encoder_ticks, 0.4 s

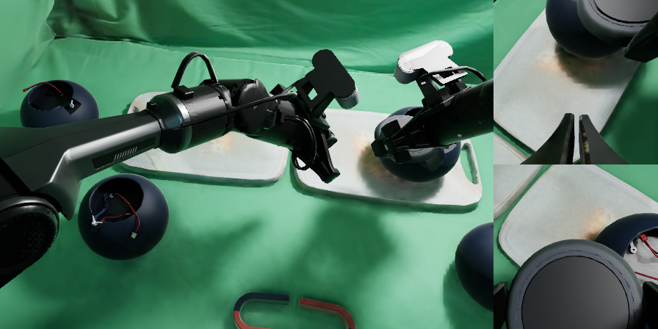R joints 11 109 -87 21 46 -38, 456 -142 156, 40 32 -86, 61 -79 -1, 91. L joints -32 113 -87 -26 25 46, 435 -28 148, 47 -56 -68, -82 -56 -11, 3. Camera 18 17 615, 59 11 -80, 18 -98 0
2176,3286,1055,2282,2569,1619,91,1680,3331,1062,1755,2329,2575,3

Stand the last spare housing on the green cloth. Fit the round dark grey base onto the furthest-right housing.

2139,3348,958,2233,2578,1716,86,1652,3383,1012,1705,2287,2544,3
